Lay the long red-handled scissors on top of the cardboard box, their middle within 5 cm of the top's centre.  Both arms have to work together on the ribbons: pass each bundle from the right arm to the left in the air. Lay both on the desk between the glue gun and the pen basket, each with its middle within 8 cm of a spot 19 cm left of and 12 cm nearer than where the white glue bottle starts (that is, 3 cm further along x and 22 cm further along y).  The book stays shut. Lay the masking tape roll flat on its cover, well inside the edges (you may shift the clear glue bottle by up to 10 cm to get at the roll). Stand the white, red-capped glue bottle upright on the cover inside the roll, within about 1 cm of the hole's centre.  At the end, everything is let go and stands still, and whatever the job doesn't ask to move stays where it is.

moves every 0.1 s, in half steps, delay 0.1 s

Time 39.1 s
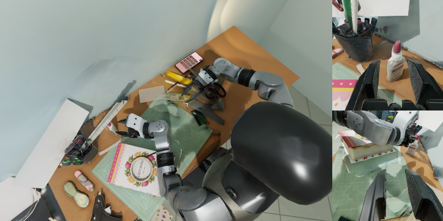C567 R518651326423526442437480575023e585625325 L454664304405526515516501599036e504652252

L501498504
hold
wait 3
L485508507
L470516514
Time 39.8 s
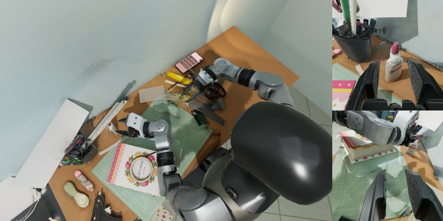C567 R518651326423526442437480575023e585625325 L454664305405526515516500599036e503652253

L458520515
L455522509
L454520505
L454518503
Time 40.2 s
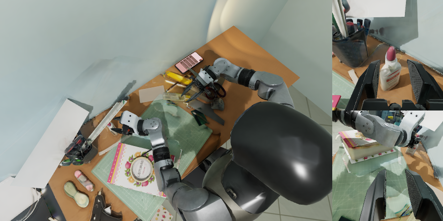C567 R518651326423526442437480575023e585625325 L447666308405526516516500599036e502650257

L469512500
L483508497
L493502495500500500464
L495500497500500500464
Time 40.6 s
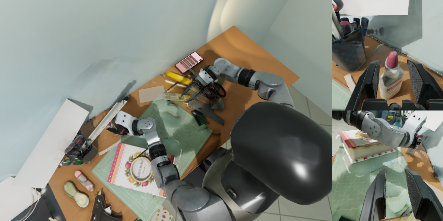C567 R518651326423526442437480575023e585625325 L443668308405526515516501599023e500648259

L498498498500500500478
L500500498500500500483
L498500498500500500483
L498500498500500500483
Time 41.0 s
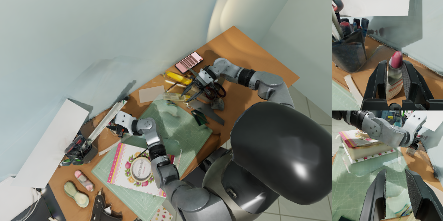C567 R518651326423526442437480575023e585625325 L443668308405526515516501599017e500648258

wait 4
L514484497502502500490
L528468496504504501490
L555436491509510504490
L575416487514516507490
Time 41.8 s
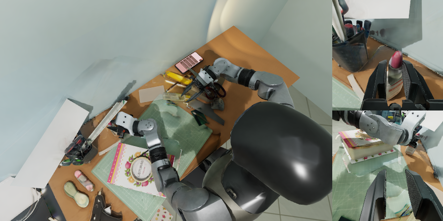C567 R518651326423526442437480575023e585625325 L446664306405525518518499598017e501650253

L584400471516522507490
L586394460517526505490
L580400441515532503490
L575412428515534501490
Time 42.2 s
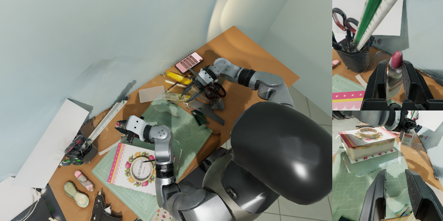C567 R518651326423526442437480575023e585625325 L460648299408520533532492595017e502653240

L567432407510536498490e521502392
L561444396509536496490e435416342
L550466384508536498490
L548492382509538492490
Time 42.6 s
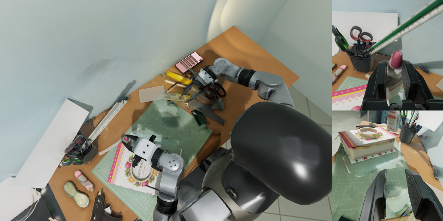C567 R518651326423526442437480575023e585625325 L468636281416512553553498585017e497641220

L548532384514528471490
L542524394516526478490
L527518452523520491490
L510530480515512501490
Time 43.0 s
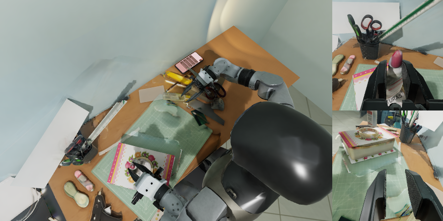C567 R518651326423526442437480575023e585625325 L474643263426521564563487577017e486613206

L505528493506504501490
L503518493
L502504498
L502502498
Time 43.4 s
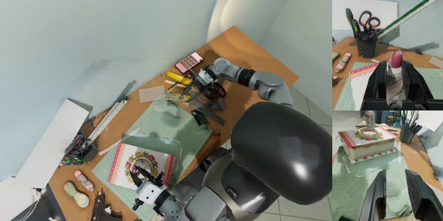C567 R518651326423526442437480575023e585625325 L474646263427518566564484576017e488615204

L502502498
L501504496
L502502498
hold
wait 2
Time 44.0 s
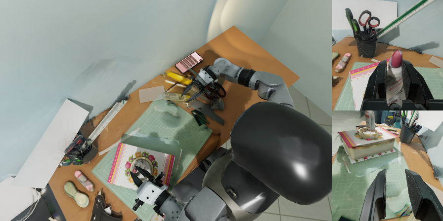C567 R518651326423526442437480575023e585625325 L475646263427518566564485575017e488616204

hold
L506510499502500502490
L512520498
L514524499502500502490
L510524500
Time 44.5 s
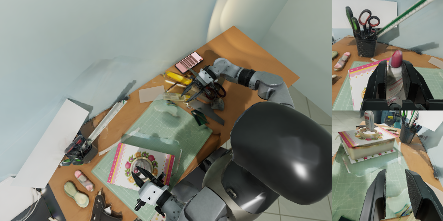C567 R518651326423526442437480575023e585625325 L476648262426517566563484576017e490619203

L506522501
L502522502e518522490
L502514502e515516493
L498508500
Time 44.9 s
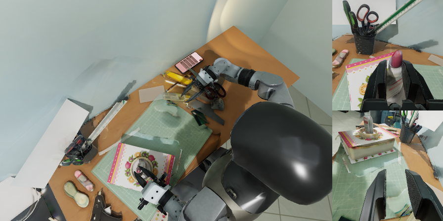C567 R518651326423526442437480575023e585625325 L477651263427516566564483575017e492622202

L496504501
L498504498
L498504498
L498504498
L498504498
L500504498
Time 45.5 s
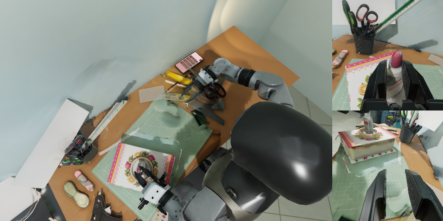C567 R518651326423526442437480575023e585625325 L477651263427516567565484575017e493623202

hold
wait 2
L500502500500500500508
hold
L502502498500500500514
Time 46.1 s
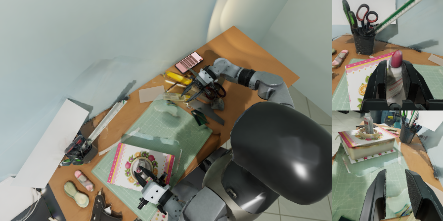C567 R518651326423526442437480575023e585625325 L477651263427516566564484575017e493623202

hold
L502500500502500500524
L500496500504500501517
L500496500502500502509
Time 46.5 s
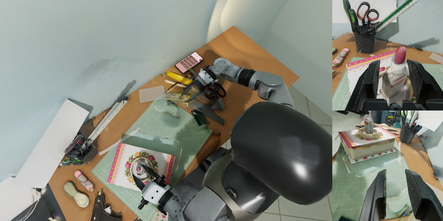C567 R518651326423526442437480575023e585625325 L477653262427517566564484575045e493623202

L500494502
L514488491
L528480478
L540468467502510500500
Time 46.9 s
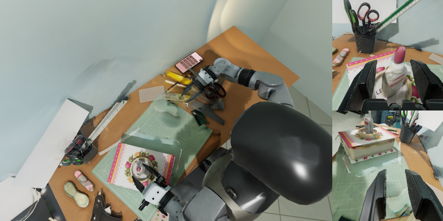C567 R518651326423526442437480575023e585625325 L479652260426517566564485576045e493620201

L544456467504520501500
L552440463504536501500e491414498
L559428459506548501500e479402517
L553428467508548500500
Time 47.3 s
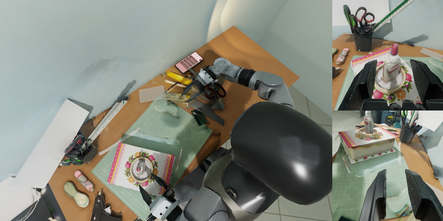C567 R518651326423526442437480575023e585625325 L487644252438521576575486565045e492610201

L543434479513544502500
L524460489511524502500
L510478498509512502500
L497488507509504506500
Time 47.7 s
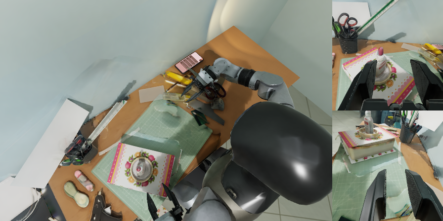C567 R518651326423526442437480575023e585625325 L492636250454515587586484548045e489600204

hold
L499504496
L499504496
L499504496
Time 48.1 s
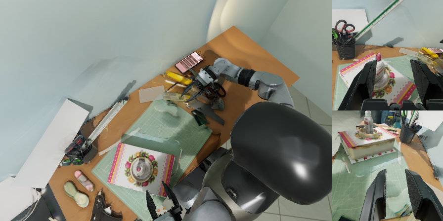C567 R518651326423526442437480575023e585625325 L492635250454514588586484548045e489600204

L499502496
hold
hold
hold
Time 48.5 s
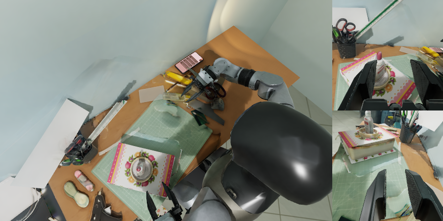C567 R518651326423526442437480575023e585625325 L492636249454515587586484548045e489600204

hold
hold
hold
hold
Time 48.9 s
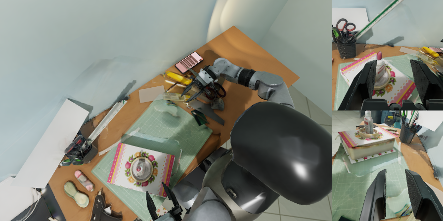C567 R518651326423526442437480575023e585625325 L492636249454515587586484548045e489600204

hold
hold
hold
hold
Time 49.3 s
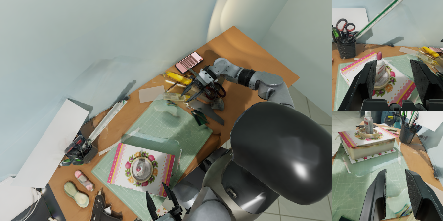C567 R518651326423526442437480575023e585625325 L492636249454515587586484548045e489600204

hold
hold
hold
hold
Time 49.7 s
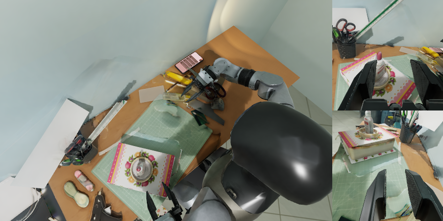C567 R518651326423526442437480575023e585625325 L492636249454515587586484548045e489600204

done
